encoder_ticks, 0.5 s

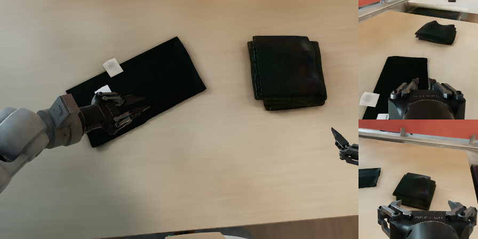R joints -121 73 71 135 19 -31 -37, 298 -350 180, 79 19 -58, 24 -97 1, 102. L joints 60 -31 12 -107 -34 16 26, 401 70 78, 34 -75 -57, -91 -41 0, 22. Camera 91 17 1017, 27 -2 -96, -9 -100 0
672,2884,2861,3581,2266,1690,1629,102,2727,1694,2184,832,1665,2226,2338,22

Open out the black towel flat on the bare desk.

672,2884,2861,3581,2266,1690,1629,102,2738,1660,2213,890,1699,2181,2340,22
